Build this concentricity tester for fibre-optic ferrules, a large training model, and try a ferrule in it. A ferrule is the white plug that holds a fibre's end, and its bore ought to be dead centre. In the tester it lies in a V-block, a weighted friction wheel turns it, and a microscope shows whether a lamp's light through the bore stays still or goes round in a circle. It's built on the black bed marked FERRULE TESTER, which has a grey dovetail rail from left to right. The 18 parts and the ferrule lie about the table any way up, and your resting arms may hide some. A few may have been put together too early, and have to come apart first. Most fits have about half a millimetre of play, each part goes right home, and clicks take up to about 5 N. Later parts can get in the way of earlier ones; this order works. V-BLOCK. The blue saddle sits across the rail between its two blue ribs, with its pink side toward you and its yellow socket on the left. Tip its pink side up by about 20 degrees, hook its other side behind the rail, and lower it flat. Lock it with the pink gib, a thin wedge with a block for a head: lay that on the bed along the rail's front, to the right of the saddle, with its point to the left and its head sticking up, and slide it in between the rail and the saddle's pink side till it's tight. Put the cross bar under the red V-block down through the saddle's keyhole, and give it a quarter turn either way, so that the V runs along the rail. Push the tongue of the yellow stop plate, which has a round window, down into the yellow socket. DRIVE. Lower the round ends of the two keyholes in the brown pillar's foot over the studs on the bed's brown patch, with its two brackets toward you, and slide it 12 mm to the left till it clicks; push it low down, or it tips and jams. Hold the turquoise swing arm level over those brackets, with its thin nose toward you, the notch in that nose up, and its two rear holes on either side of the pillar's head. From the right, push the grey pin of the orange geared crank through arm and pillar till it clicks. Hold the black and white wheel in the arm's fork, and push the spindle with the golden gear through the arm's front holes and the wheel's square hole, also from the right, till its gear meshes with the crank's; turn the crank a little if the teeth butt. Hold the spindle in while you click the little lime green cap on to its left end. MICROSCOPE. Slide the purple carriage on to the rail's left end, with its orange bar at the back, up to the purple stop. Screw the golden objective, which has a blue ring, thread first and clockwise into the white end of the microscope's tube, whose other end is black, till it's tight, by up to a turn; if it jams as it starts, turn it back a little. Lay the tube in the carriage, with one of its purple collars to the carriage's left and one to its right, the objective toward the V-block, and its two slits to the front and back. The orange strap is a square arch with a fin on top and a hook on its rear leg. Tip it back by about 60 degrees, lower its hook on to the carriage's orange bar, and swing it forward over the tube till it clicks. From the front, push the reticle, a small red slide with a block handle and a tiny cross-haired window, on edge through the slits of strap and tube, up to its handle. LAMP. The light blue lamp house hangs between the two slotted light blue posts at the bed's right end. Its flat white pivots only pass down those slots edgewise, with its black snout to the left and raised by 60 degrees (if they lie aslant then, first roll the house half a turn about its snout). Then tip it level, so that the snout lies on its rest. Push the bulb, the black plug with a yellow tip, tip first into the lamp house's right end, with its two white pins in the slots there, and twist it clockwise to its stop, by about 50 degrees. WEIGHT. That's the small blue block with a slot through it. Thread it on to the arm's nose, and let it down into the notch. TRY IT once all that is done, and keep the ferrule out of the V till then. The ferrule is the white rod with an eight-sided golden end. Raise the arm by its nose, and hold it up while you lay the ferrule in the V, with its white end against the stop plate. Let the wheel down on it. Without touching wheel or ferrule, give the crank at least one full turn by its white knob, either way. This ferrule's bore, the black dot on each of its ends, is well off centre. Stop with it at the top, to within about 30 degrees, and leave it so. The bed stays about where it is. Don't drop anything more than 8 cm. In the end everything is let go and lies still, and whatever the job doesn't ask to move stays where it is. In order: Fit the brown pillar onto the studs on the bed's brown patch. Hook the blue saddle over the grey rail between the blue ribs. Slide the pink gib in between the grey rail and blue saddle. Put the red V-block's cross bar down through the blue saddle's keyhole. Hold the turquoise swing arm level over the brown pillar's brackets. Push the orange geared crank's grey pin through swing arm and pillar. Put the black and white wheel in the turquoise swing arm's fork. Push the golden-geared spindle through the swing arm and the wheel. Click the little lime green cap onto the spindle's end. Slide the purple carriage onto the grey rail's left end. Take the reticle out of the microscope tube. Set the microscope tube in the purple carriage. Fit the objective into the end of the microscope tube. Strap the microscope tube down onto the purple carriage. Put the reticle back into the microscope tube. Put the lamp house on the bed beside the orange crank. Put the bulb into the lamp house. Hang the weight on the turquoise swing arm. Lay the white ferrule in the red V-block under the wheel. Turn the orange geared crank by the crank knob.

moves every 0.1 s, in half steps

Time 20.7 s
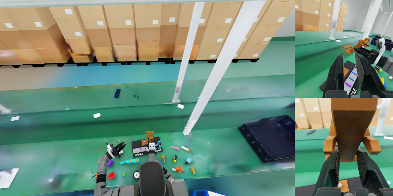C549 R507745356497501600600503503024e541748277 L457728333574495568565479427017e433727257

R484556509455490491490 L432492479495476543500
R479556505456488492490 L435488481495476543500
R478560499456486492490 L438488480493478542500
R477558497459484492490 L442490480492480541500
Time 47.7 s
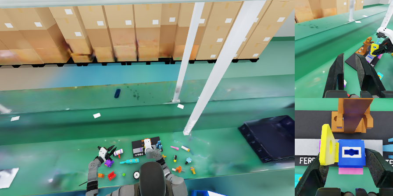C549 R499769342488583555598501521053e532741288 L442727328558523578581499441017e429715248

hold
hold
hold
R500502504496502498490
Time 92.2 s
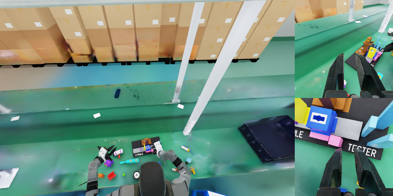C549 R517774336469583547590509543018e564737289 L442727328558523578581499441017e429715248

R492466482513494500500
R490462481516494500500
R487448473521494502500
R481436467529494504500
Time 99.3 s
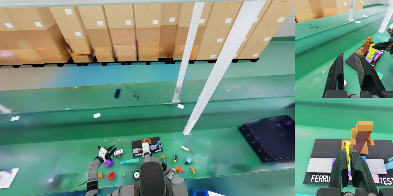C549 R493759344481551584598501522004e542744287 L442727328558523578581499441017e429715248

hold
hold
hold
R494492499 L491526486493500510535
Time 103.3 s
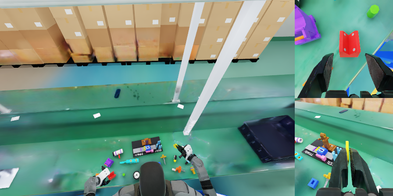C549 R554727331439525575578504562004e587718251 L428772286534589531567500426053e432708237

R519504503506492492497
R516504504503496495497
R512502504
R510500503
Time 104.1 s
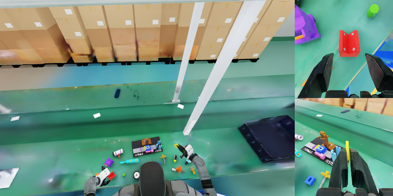C549 R555728332437524574576501565004e587718252 L428772286534589531567500426053e432708237

R505498503
hold
hold
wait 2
L504514505
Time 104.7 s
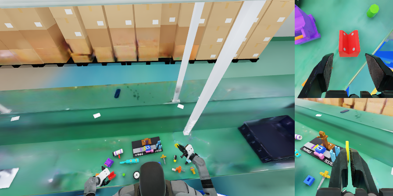C549 R556728332438525574577500564004e587718252 L428772286534589531567500426053e432708237

L508526506499498502500
L507526504
L506524501
L507522504
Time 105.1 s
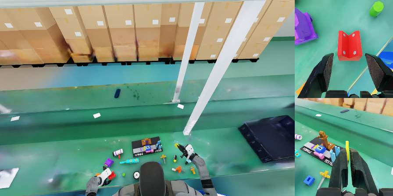C549 R556728332438525574577500564004e587718252 L430776287533589531568501426053e432710238

L508522506
L504516502
L504512502
L504512502
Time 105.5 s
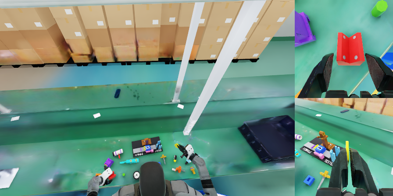C549 R556728332438525574577500564004e587718252 L430779288533589531568500427053e432712239

L503512504
L504514502
L503514504
L504512502
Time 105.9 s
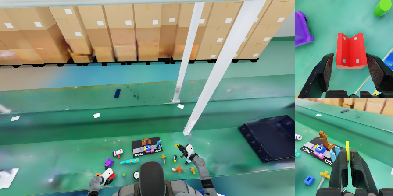C549 R556728332438525574577500564004e587718252 L431781289533589531568500427053e432713239

L502506501500500500460
L500502500500500500460
L502500501500500500461
L502500501500500500463
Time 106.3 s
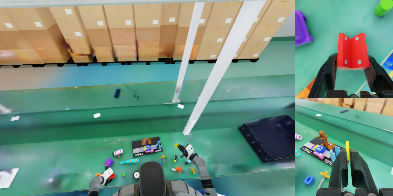C549 R556728332438525574577500564004e587718252 L431781289532589531568500427038e432714239

L502500501500500500463
L501500503500500500463
hold
hold
hold
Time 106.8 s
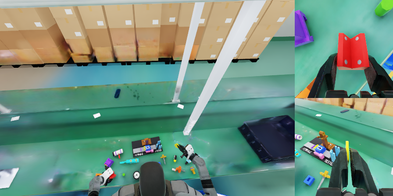C549 R556728332438525574577500564004e587718252 L431781289532589531569500427038e432714239

hold
L500488500
L498474499
L501460498502502496490
L506448506508504493490
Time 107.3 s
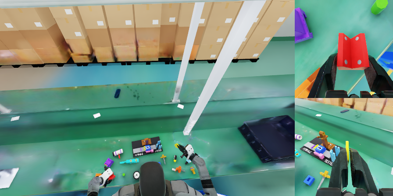C549 R556728332438525574577500564004e587718252 L430779286532590529569499427038e432712238

L530454528522500485490
L551460548533498477490
L562462565538492475490
L560460566535488478490
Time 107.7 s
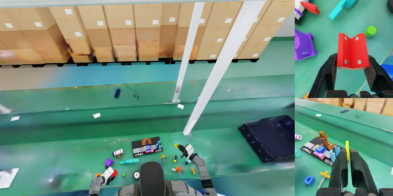C549 R556728332438525574577500564004e587718252 L438773293541580544571502430038e433713235

L549466553526488482490
L546464554525484484490
L548460558526482482490
L547462552521484482490
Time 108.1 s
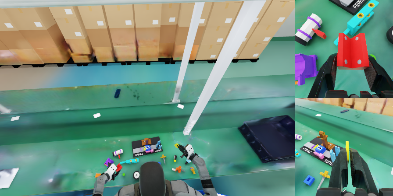C549 R556728332438525574577500564004e587718252 L446768302543569558578505437038e434715234

L549458549519484481490
L554458547519480478490
L551458544518482480490
L563452543517478477490
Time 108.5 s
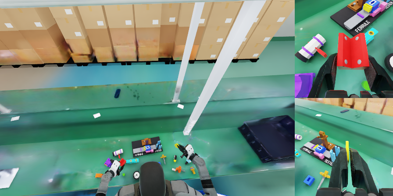C549 R556728332438525574577500564004e587718252 L453762310541559570585503448038e436719234

L576444545516474475490
L588442538513472475490
L586448526510474481490
L583456515506476485490
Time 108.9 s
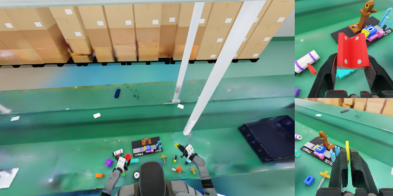C549 R556728332438525574577500564004e587718252 L465753317533548581593496464038e437725236

L563470514502472492490
L546486511497466501490
L530500516495462504490
L525506520498462508490
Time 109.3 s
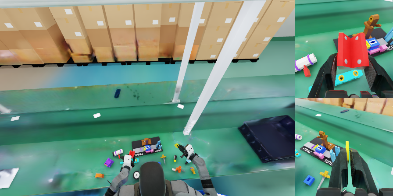C549 R556728332438525574577500564004e587718252 L471750322513547587599498486038e441735245

L538496530503466504490
L554482536508472498490
L550482529509482496490
L548512526497484496490
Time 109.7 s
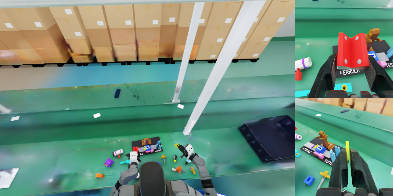C549 R556728332438525574577500564004e587718252 L479747328498543590600497503038e451745259

L547534535490482497490
L556538539487482495490e570524556
L557544533485486499490
L561542526488490498490
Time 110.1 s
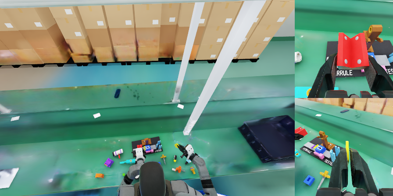C549 R556728332438525574577500564004e587718252 L487755334489551585599496515038e463749266

L568542521490492497490
L568536516494494499490e568506514
L549518510e552504505
L541508508500500500490
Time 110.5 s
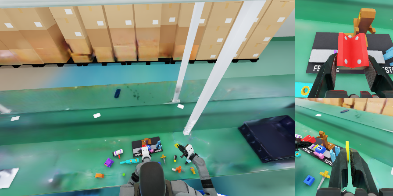C549 R556728332438525574577500564004e587718252 L495762336485557581598497520038e472750268

L539508507
L546506507501502498490
L542500507
Re500500500 L533490506505504498490e517498507
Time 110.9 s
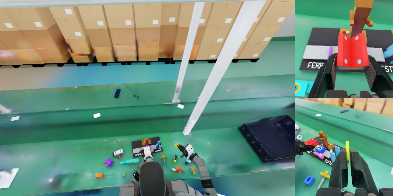C549 R556728332438525574577500564004e587718252 L498766336482559579597499523038e476750269

L526492512507504499490
L523492517508504498490
L521494520506504497490
L519492519507506495490
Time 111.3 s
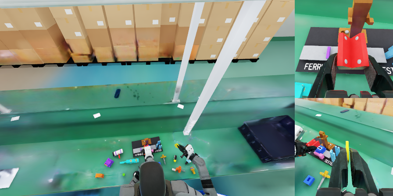C549 R556728332438525574577500564004e587718252 L499768338482559579597500522038e477750270

L519490519507506495490
L515486515508504498490
L513484514508504498490
L515486515508504498490
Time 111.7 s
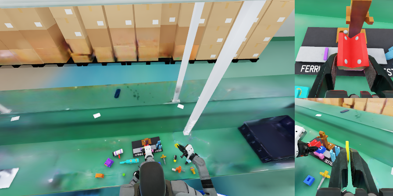C549 R556728332438525574577500564004e587718252 L499769339483559579598500522038e477750270

L516486517508504498490
L513488518508504498490
L515484515506504497490
L515482510506504497490
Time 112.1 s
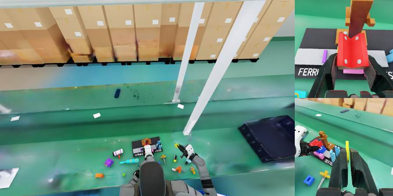C549 R556728332438525574577500564004e587718252 L499770341482559579598500522038e476749271

L514482508506504497490
L520482506506504497490
L520482506506504497490
L518482505506504497490
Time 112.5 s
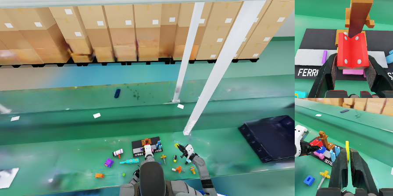C549 R556728332438525574577500564004e587718252 L499769341483559579598499522038e477749272

L516484504506504497490
L510486503505504498490
L507490504
L504494502
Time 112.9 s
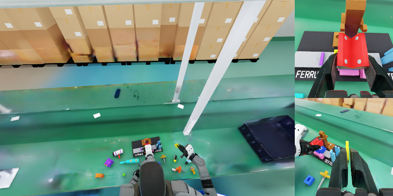C549 R556728332438525574577500564004e587718252 L501768342484557581598498520038e477749272

hold
hold
hold
L498504504
L499508506
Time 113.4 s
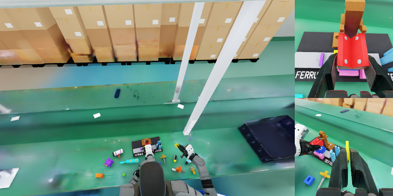C549 R556728332438525574577500564004e587718252 L501767342485556581598497520038e477749272

L500512509496502503490
L499512506
L500510504
L500508500
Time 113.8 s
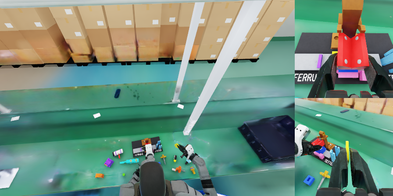C549 R556728332438525574577500564004e587718252 L501768343485557581598499519038e477749273

L498506499
L498504499
L498504499
L498504499
hold
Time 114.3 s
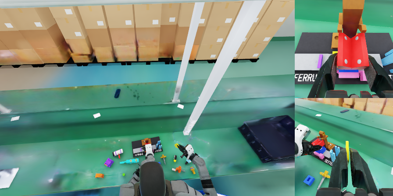C549 R556728332438525574577500564004e587718252 L501769343485557581598499519038e477749273

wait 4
L498504499
L496506500498498499490
L497504501
hold
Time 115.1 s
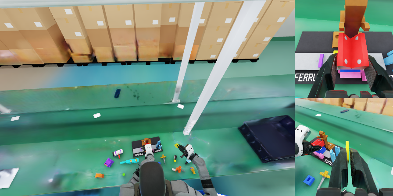C549 R556728332438525574577500564004e587718252 L501770343484558580598500519038e477749273

L501502498
L503504499
L503508499
L503512499
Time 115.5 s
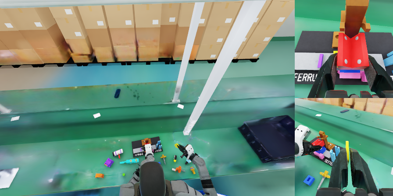C549 R556728332438525574577500564004e587718252 L501770344484558580598498520038e477749273

L504516497
L502520496
L501524494
L500526491494502503490
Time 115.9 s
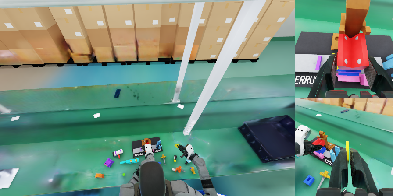C549 R556728332438525574577500564004e587718252 L501770345484556582598496521038e477749273

L499528486490504506490
L499528486490504506490
L499528486490504506490
L499526486490502506490
L499526486490502506490
L499526486491502504490
L499526486491504504490
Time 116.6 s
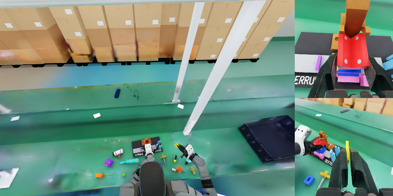C549 R556728332438525574577500564004e587718252 L501770345484555582598496522038e477749273

L499526486491504504490
L499526486491504504490
L501512482491504504490
L503498477493506505490
L502498479493504505490
L502500488
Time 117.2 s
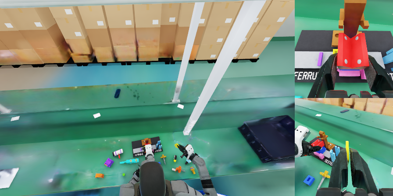C549 R556728332438525574577500564004e587718252 L501770343485558580598499519038e477749272

L502502496
L502506496
L500506500
L501508503
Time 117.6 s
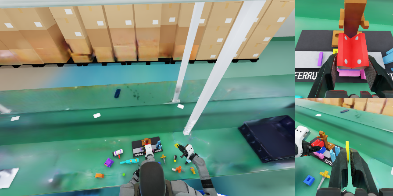C549 R556728332438525574577500564004e587718252 L501770343485558580598499520038e477749273

L499506502
L500506500
L503504499
L504504497
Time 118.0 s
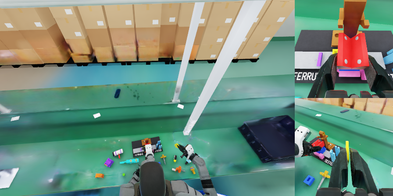C549 R556728332438525574577500564004e587718252 L501771343485558580598499519038e477749273

L504504497
L505502496
L500502496
L498500495
L497500496
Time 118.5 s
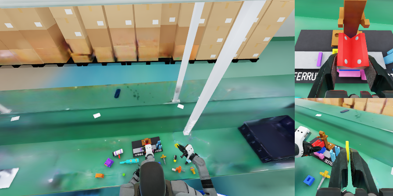C549 R556728332438525574577500564004e587718252 L501771343485558580598499519038e477749273

hold
L498502499
hold
L500502500
L502502501
L503504499
L502504496
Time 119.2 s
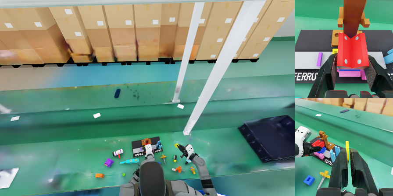C549 R556728332438525574577500564004e587718252 L501771343485558580598500519038e477749273

L502502496
hold
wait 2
L500506500
L500508500
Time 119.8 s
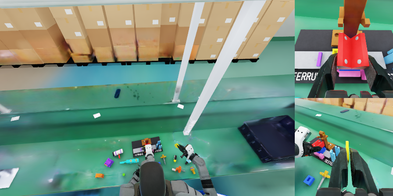C549 R556728332438525574577500564004e587718252 L501771343485558580598499519038e477749273

L500512500
L500514500
L499514497
L499512497497500501490
